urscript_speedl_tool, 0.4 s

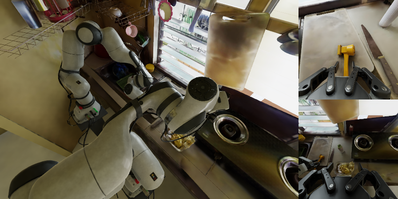R 251 546 329, 34 88 33, 70 0 -72, 89. L 20 919 616, 45 87 21, 42 0 -91, 52. Camera 1089, 0 80 60, 100 0 0

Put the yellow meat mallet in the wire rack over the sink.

speedl(in_tool([0.000, 0.000, 0.000, 0.00, 0.00, 0.00]), a=5) # right
rq_move(0) # right
speedl(in_tool([-0.009, -0.001, 0.016, 0.00, 0.00, 0.00]), a=5) # left
rq_move(107) # left
